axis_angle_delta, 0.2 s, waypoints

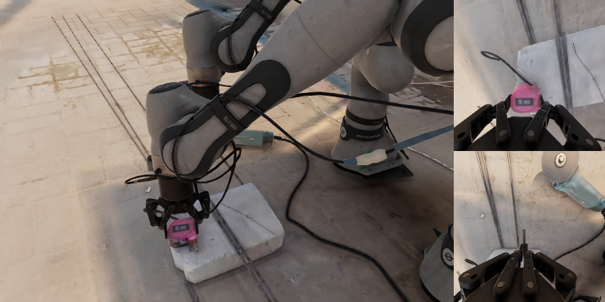R 469 -247 160, -5 17 -98, -97 -26 0, 7. L 585 23 101, 0 16 -99, -100 1 0, 67. Camera 586 575 742, -16 -79 -60, -98 20 0

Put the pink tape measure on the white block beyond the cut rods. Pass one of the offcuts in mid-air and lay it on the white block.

right position: 0.2 0.0 0.0; gripper: 0.0
left position: -0.3 0.0 -0.1; rotation: -0.63 0.43 0.64 0.2; gripper: 2.7
